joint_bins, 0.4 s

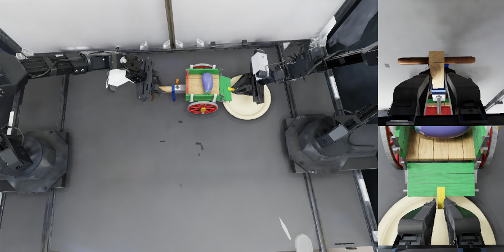R joints -65 6 59 96 44 -148, 209 -210 52, 5 79 -61, 100 -6 1, 10. L joints 35 19 18 -31 35 -118, 223 48 56, -3 -46 -89, 100 -6 0, 15. Camera -162 -30 810, 31 -1 -95, -6 -100 -1

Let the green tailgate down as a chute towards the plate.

128 128 128 129 128 127 96 128 128 128 128 128 128 0
